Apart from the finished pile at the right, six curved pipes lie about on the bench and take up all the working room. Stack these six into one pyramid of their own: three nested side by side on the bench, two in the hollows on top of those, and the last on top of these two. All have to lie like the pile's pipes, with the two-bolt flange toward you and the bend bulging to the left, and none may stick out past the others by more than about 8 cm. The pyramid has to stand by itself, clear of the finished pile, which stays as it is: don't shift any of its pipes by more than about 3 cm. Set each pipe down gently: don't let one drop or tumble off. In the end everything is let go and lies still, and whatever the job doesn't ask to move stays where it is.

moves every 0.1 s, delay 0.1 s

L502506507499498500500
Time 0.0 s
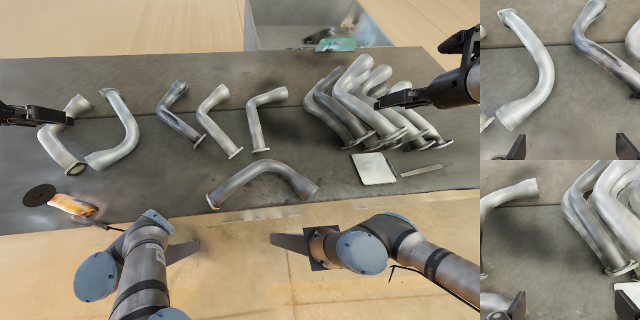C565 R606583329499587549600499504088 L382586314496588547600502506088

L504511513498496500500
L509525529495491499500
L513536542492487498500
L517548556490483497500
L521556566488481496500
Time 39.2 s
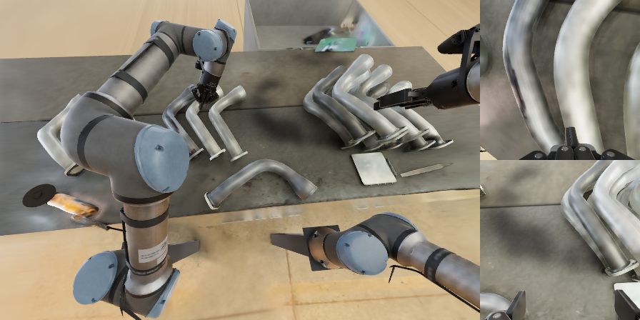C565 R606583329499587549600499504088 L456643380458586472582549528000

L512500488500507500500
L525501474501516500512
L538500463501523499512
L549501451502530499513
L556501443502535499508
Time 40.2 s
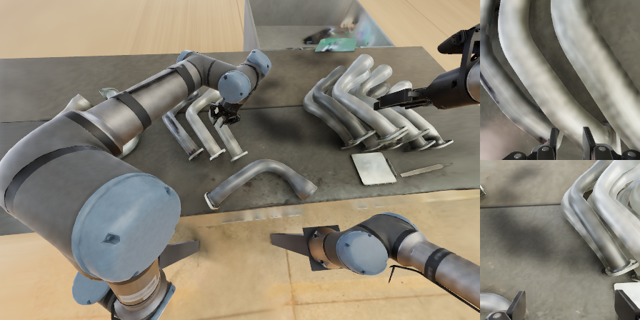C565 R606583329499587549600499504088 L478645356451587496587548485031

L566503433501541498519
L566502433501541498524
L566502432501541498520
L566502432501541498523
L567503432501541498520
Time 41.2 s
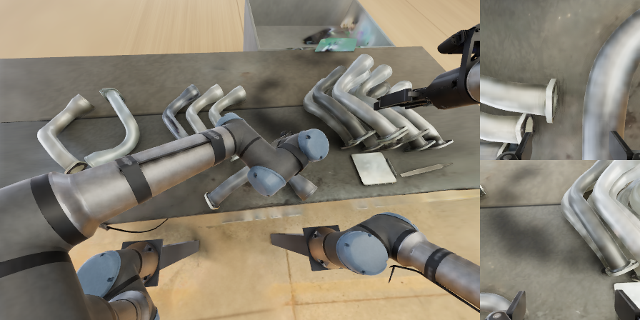C565 R606583329499587549600499504088 L518648317468589532549545425079

L520528483500517499507
L510523493500511499500
L505518497500506500500
L502511499500503500500
L501505499
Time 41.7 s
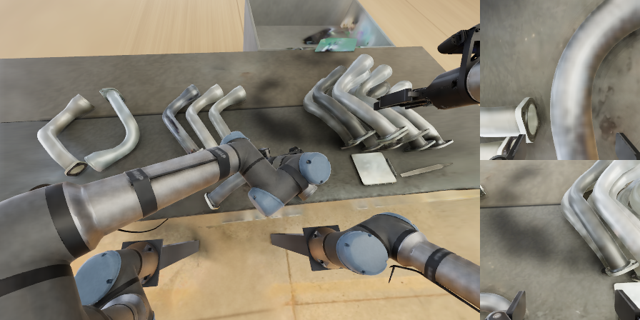C565 R606583329499587549600499504088 L524655311475589537536544418088

L501502499
hold
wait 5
L498509504
L495518508
L491535514
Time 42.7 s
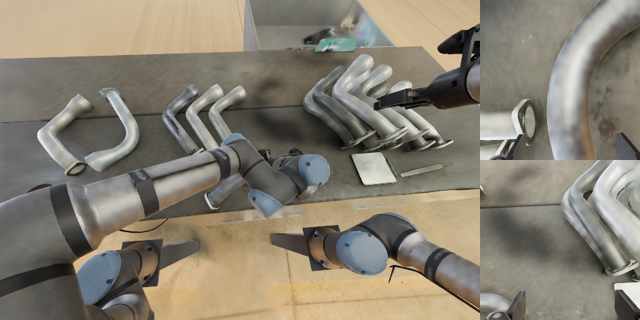C565 R606583329499587549600499504088 L524656311475589538535544417088

L487549520
L487550521
L487547520
L490534515500500500460
L493523510500500500460
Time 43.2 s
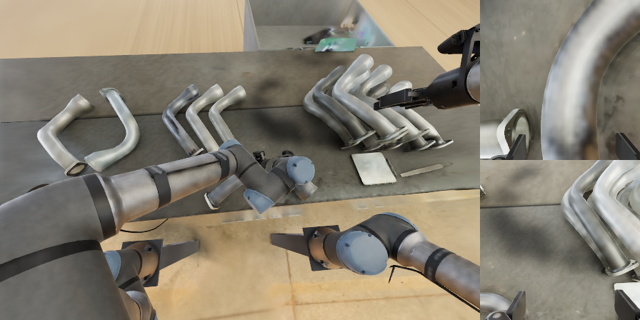C565 R606583329499587549600499504088 L521669316475589538535544417088

L496513506500500500460
L497507503
L498504502500500500460
L499502501500500500460
L499501501500500500460
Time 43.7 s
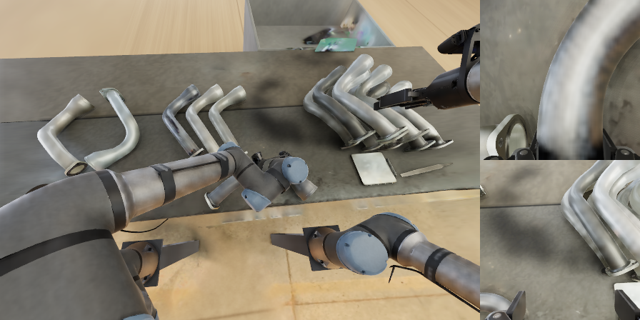C565 R606583329499587549600499504088 L520673318476589538534545417058

L499501501500500500460
L499501501500500500460
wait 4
L499498500
L499496500
L499492500
L499489500
L499475501
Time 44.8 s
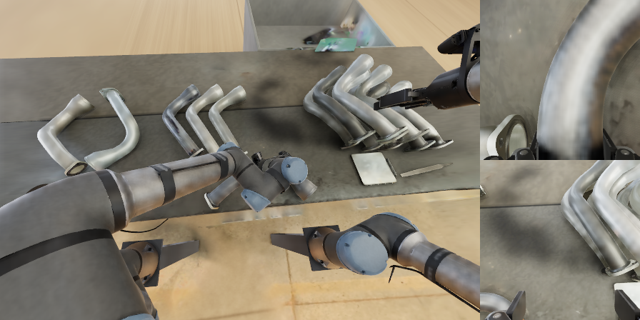C565 R606583329499587549600499504088 L520673318476589538534544417058

L500461503
L494444510501495499490
L487432515501490500490
L474433528501481500490
L462437539501473501490
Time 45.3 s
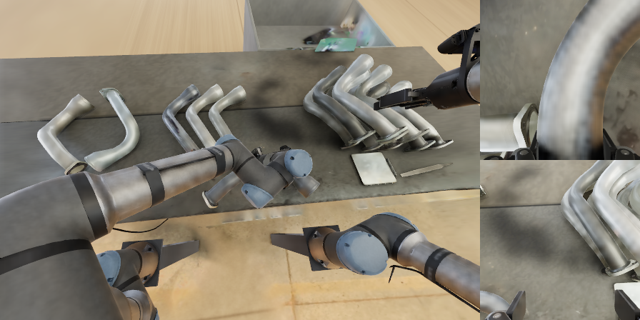C565 R606583329499587549600499504088 L518662319474589537537544418058

L451445549502467501490
L444452555502462502490
L439456558502460502490
L437459560502458502490
L436462561501457503490
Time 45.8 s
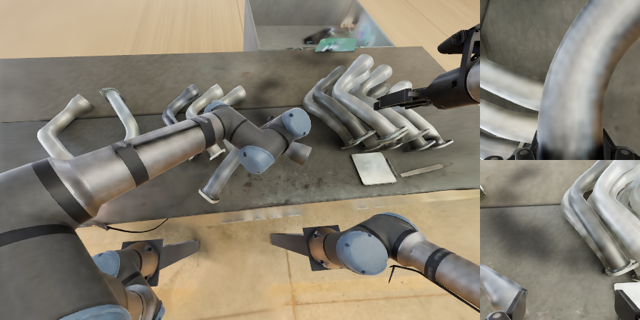C565 R606583329499587549600499504088 L504647333461588526561546435058

L436463561501457503490
L436463561500457503490
L436464561500457503490
L435464561500457503490
L435464561500456503490
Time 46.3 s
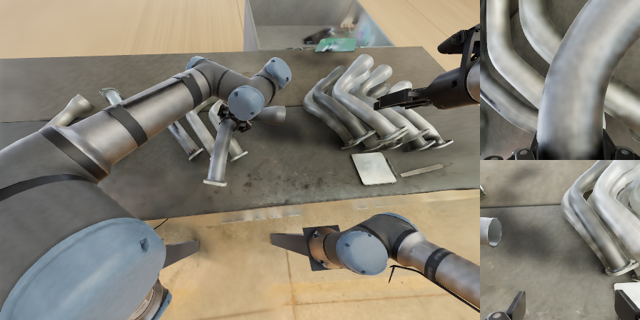C565 R606583329499587549600499504088 L485637352451587506581548468058

L435466561500456503490
L436468560499456502490
L440482556499460502490
L445496551499463502490
L456520540499470502490
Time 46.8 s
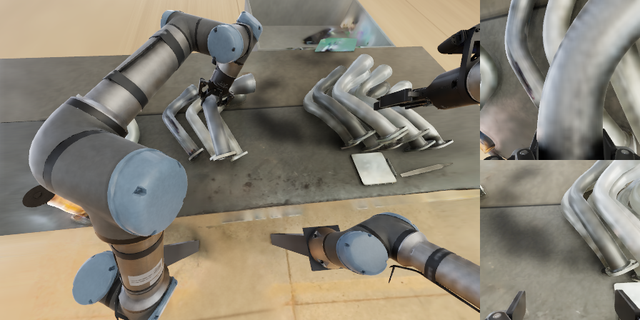C565 R606583329499587549600499504088 L466628370451585483586551506058

L465540532500477501490
L476548521500484501490
L485549513500490500490
L492536507500494500490
L496523504500497500490
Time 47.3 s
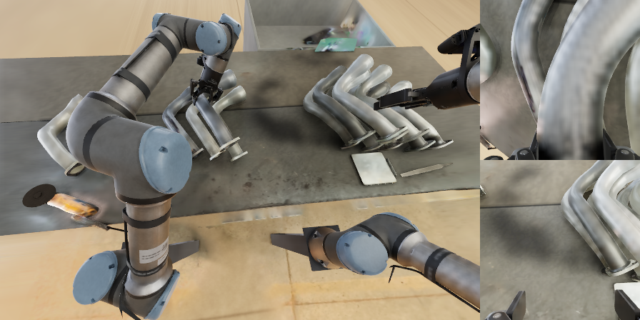C565 R606583329499587549600499504088 L457639379455585472582552525058

L498512502
L499505501
hold
hold
hold
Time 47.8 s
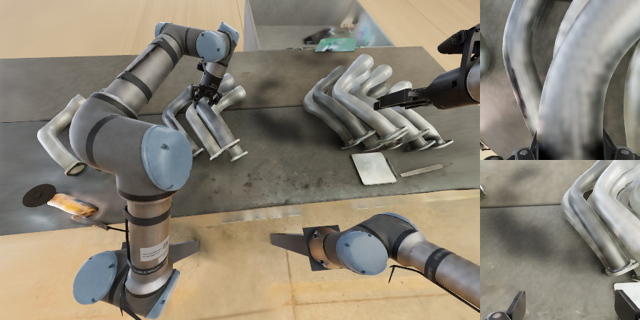C565 R606583329499587549600499504088 L456644380455585471581552526058

L499498500
L499498500
L500498500
L500498500
L500498500
L500498500
L500498500
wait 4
L501505500501500497490
L501511501502499493490
L501521501503499488490
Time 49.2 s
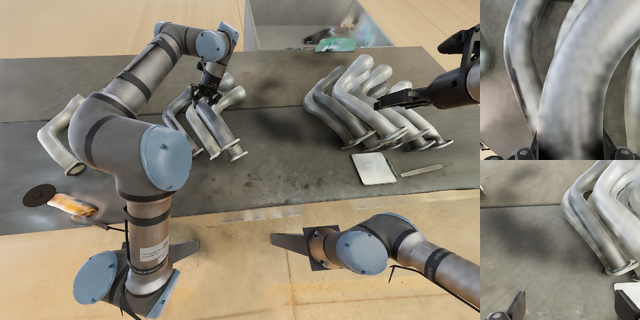C565 R606583329499587549600499504088 L456644380456585471582551527058

L501529500504498484490
L501535500505498482490
L502538500506499482490
L502537500506499483490
L502535500506500485490
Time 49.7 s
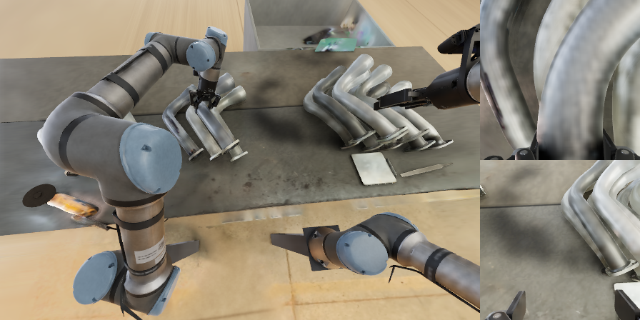C565 R606583329499587549600499504088 L456652380470592474588537530058

L501529500505500488490
L501523500504500491490
L500516500502500494490
L500511500501500497490
L500506500500500498514
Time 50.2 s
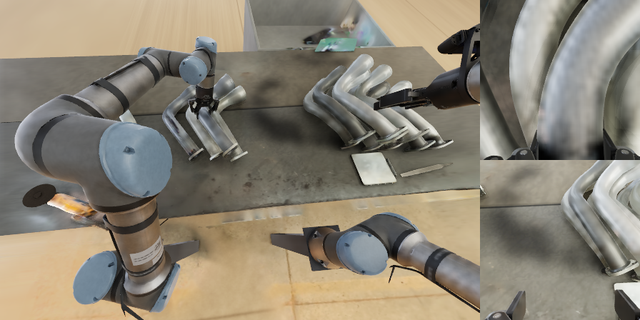C565 R606583329499587549600499504088 L457660380481596478592525531058

L500503500500500499510
L500502500500500500510
L500501500500500500510
L500501500500500500510
L500503499
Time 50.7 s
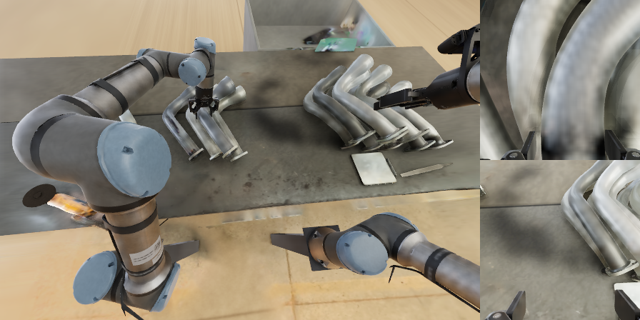C565 R606583329499587549600499504088 L457660380482596479592524531069

L500503499
L500503499
L500502499
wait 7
L502490502
L504480504
L506465507500500500506
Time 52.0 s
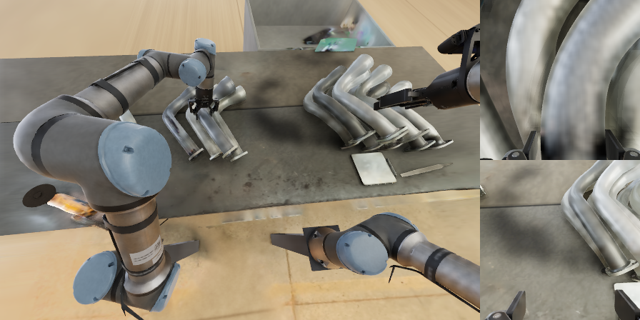C565 R606583329499587549600499504088 L457660380482596478592524531068

L507453509501500500506
L493453506500499500516
L479456502500499501516
L451466497500498502516
L427473494501497502514
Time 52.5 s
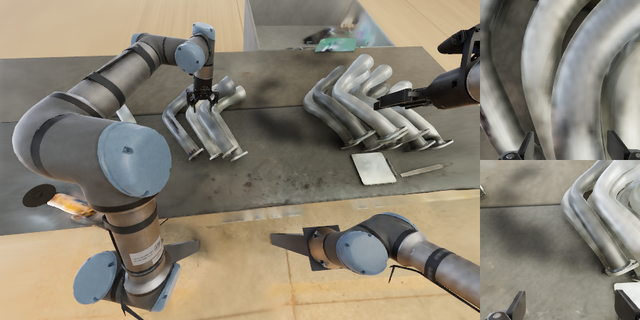C565 R606583329499587549600499504088 L456649382482596478592524532077

L408483491501496503507
L397491489500496503500
L391496488500495504500
L388499487500495504500
L386500487500495504500
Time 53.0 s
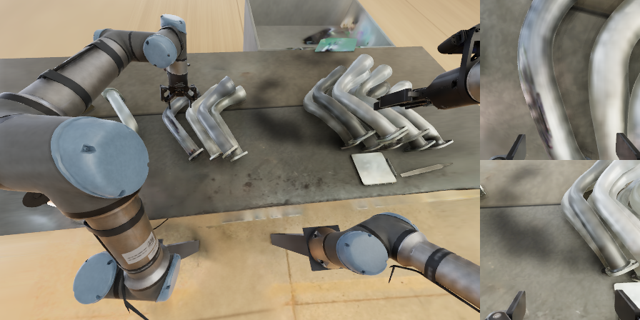C565 R606583329499587549600499504088 L429645379480595477590527535088

L385501487500495504500
L385501487500495504500
L385501486500495504500
L385501486500495504500
L385501486500495504500
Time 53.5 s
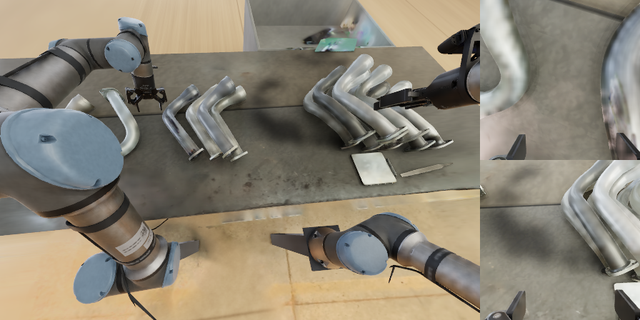C565 R606583329499587549600499504088 L391646376477594475586531540088

L385501486500495504500
L385501486500495504500
L385501486500495504500
L385501486500495504500
L385502486499495504500
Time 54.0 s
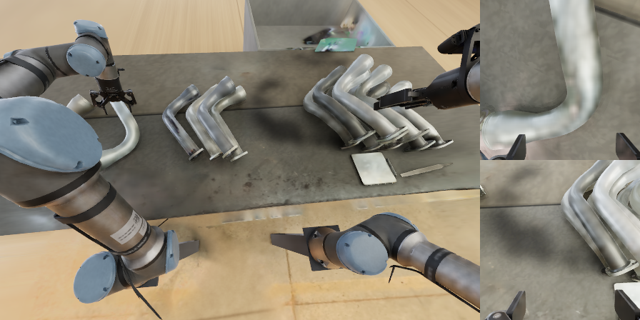C565 R606583329499587549600499504088 L360646372475593474583535544088

L384502487499495504500
L384502487499495504500
L384502487499495504500
L384502487499495505500
L384502487499495505500
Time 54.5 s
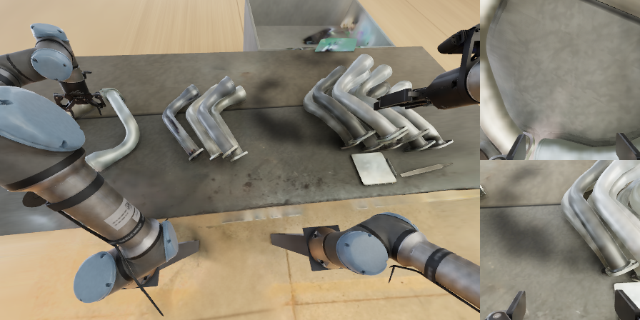C565 R606583329499587549600499504088 L326647368473592471579538548088

L384502487499495505500
L384503487499495504500
L390509485499496504500
L397515483499496503500
L418523483499497503500
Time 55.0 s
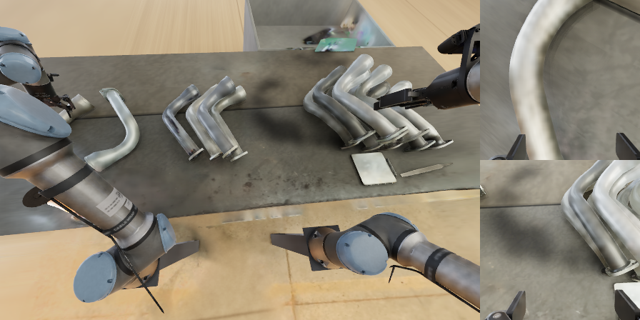C565 R606583329499587549600499504088 L292649365470590469575542551088

L438529483
L461524488
L477517492
L488510495
L494505497
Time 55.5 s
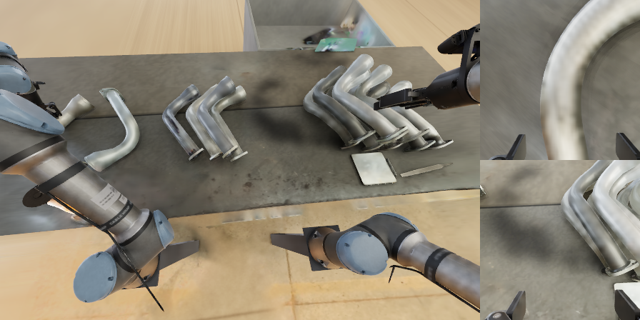C565 R606583329499587549600499504088 L274655361469589468573544553088

L497502498
L498501499
hold
hold
hold
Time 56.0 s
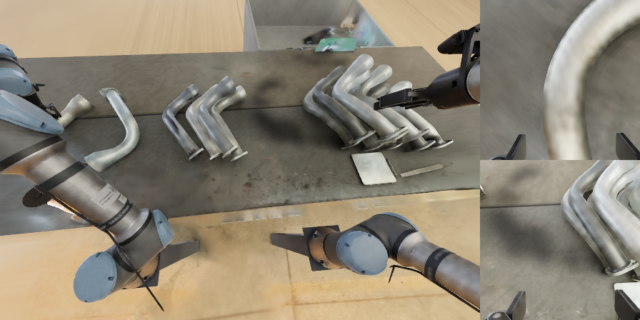C565 R606583329499587549600499504088 L273657360469589468572544553088

hold
L494506499501502499500
L488513497501504499500
L481530491501504499500
L477546485501503500500
L478549483
L481548483
L487535488500500500460
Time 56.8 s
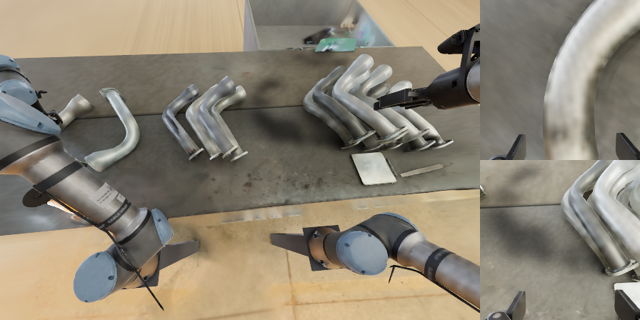C565 R606583329499587549600499504088 L267666357468590469574544551088

L492524492500500500460
L495513495500500500460
L498507498
L499503499500500500460
L499502499500500500460
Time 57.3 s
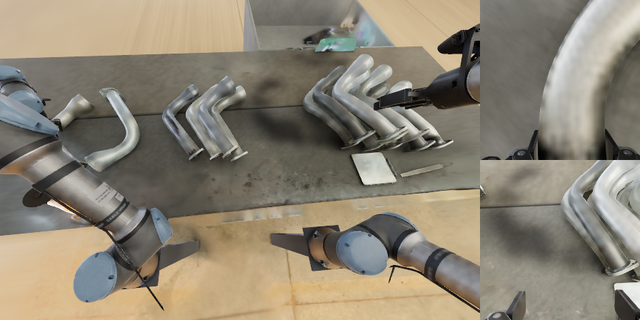C565 R606583329499587549600499504088 L265673355468590470574544551060

L499501499500500500460
L499501499500500500460
L499499499500500500460
L499496499
L500492499
L500489499
L500474499
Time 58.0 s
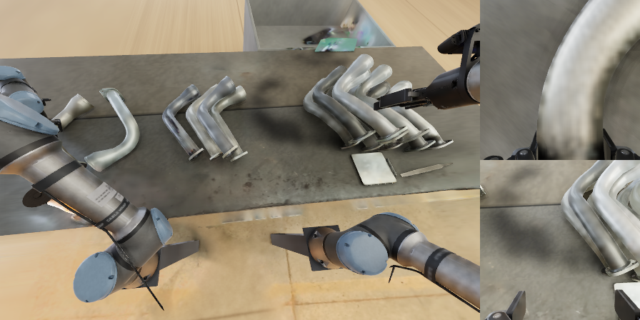C565 R606583329499587549600499504088 L265673355468590470574544551058

L501460500
L507435503
L514416505
L534409508500501501490
L553406511
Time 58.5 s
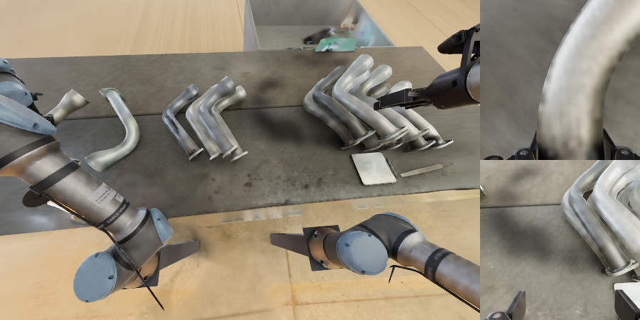C565 R606583329499587549600499504088 L267661354469590469575543550058

L575420513499503501490
L591434515499503502490
L604452517499503502490
L612468517499503502490
L616477517499504502490
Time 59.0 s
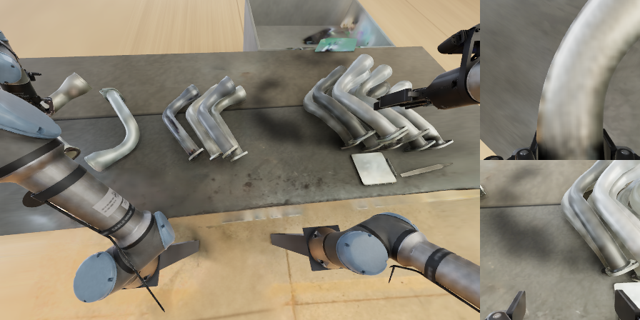C565 R606583329499587549600499504088 L289640358468589468576545548058

L618482517499504502490
L619484517499504502490
L620486517499504502490
L620486517499503501490
L620487518499503501490
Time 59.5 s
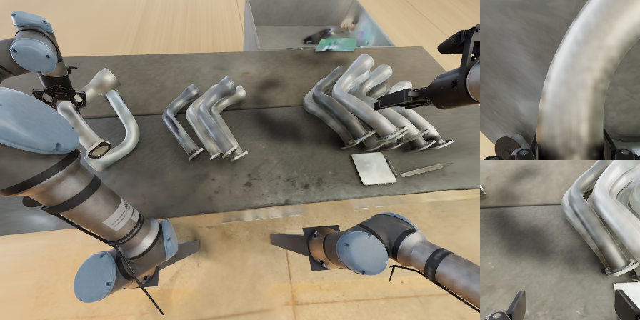C565 R606583329499587549600499504088 L324636364465588468577546544058

L620487518499503501490
L620487518499503501490
L620486518499504502490
L620485518500504502490
L620486518499504502490
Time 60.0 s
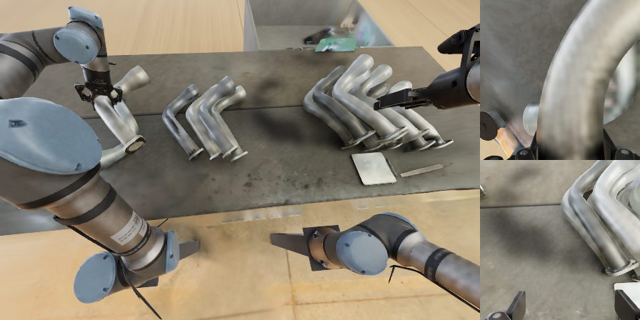C565 R606583329499587549600499504088 L360634369463587467578548541058

L620488518499504501490
L620489517499503501490
L620489517499503501490
L616493517499503501490
L612498516499503501490
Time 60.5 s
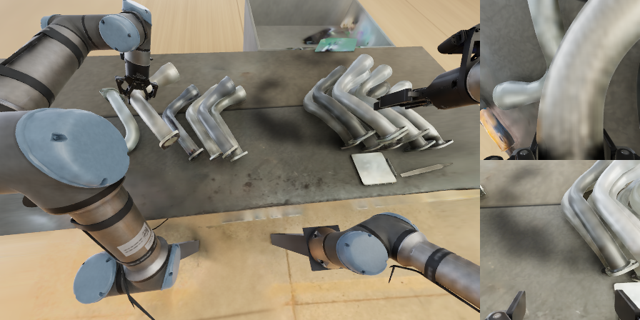C565 R606583329499587549600499504088 L396631374461586467579550537058

L594514513499503501490
L578529511
L554538507
L535542505
L521531503
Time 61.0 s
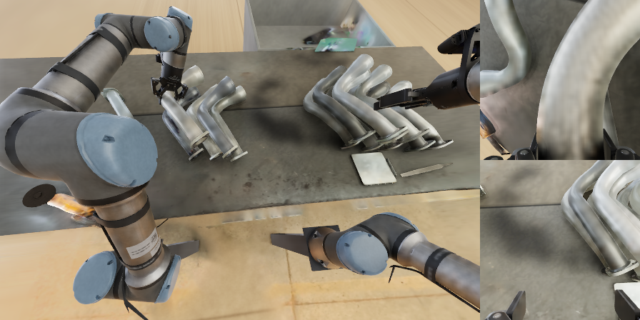C565 R606583329499587549600499504088 L422637378459585467579551534058

L511521501
L506511500
L504504500
L502501500
L502499500
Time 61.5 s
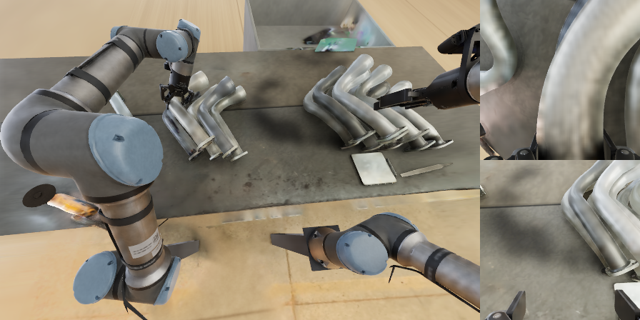C565 R606583329499587549600499504088 L426644379459585467579551534058

hold
L500498500
L500498500
L500498500
L499498500
L499498500
L499498500
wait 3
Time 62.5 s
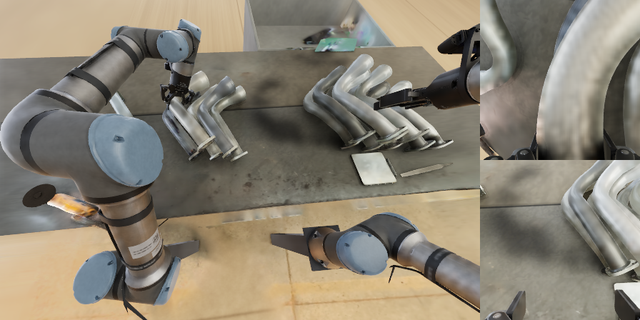C565 R606583329499587549600499504088 L426643378459585468579551534058

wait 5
L500507500501500499490
L500513500502500497490
L500523500504501493490
L501532499506501489490
L501536499507501487490
L501538499507500486490
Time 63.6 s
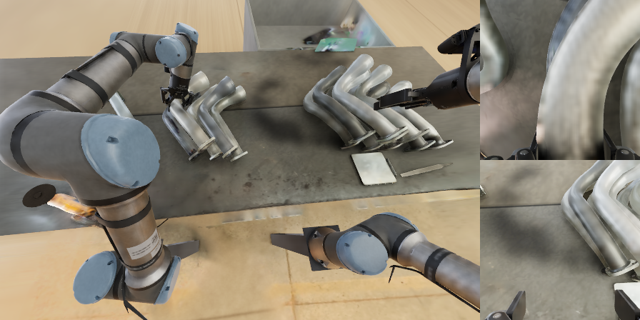C565 R606583329499587549600499504088 L426648379463588470582546535058

L501535500506500487490
L501532500506500488490
L501526500505500490490
L501521500504500492490
L501514500502500495490
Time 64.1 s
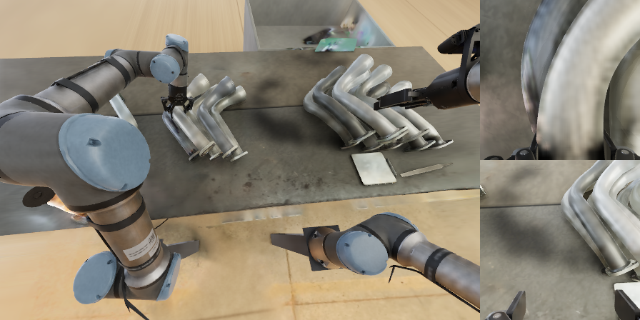C565 R606583329499587549600499504088 L426658379476594477587532538058

L501510499501500497490
L501505499501500498514
L501503499500500499510
L501501500500500499510
L501501500500500500510
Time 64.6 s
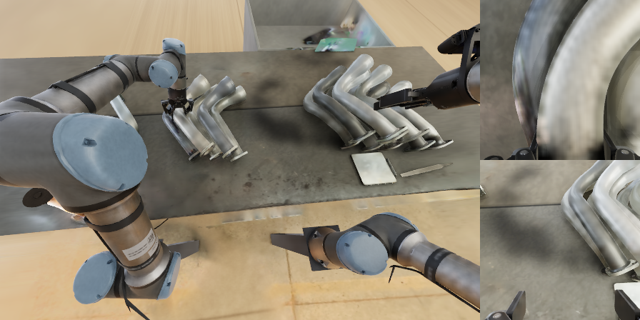C565 R606583329499587549600499504088 L426660379478595478588529538058

L501500500500500500510
hold
L501502499
L501502499
L501502499
L501502499
L500502499
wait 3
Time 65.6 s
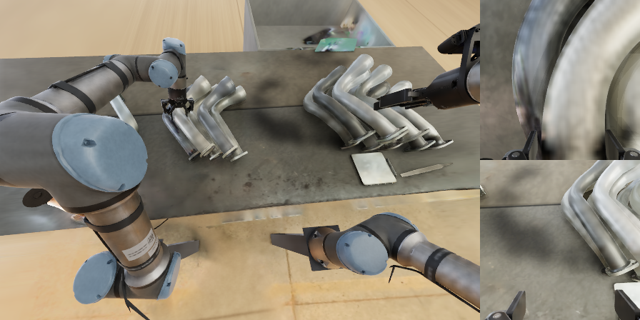C565 R606583329499587549600499504088 L426660379478595478588529538068

hold
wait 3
L502489503
L504480505
L507464507500500500507
L509453509500499500507
